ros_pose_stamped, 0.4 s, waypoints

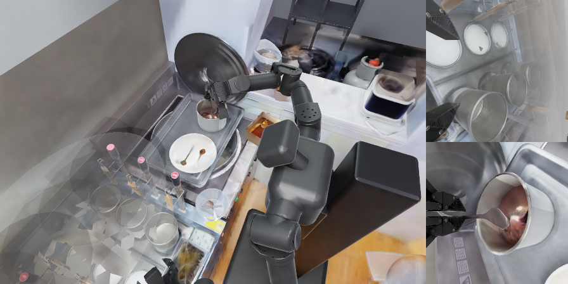R 530 -403 255, 46 -53 -71, 69 72 -9, 10. L 368 443 131, 75 -29 -59, -36 -93 -1, 108. Camera 68 511 1187, 26 -55 -80, -90 -43 0
right_pose: {position: {x: 0.5302, y: -0.4027, z: 0.2554}, orientation: {x: 0.331, y: 0.862, z: -0.180, w: 0.339}}
right_gripper: {position: 0.0099}
left_pose: {position: {x: 0.3677, y: 0.4433, z: 0.1310}, orientation: {x: 0.875, y: -0.166, z: 0.447, w: 0.081}}
left_gripper: {position: 0.1080}

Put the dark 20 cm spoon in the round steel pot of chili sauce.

right_pose: {position: {x: 0.5292, y: -0.4180, z: 0.2283}, orientation: {x: 0.346, y: 0.835, z: -0.205, w: 0.376}}
right_gripper: {position: 0.0000}
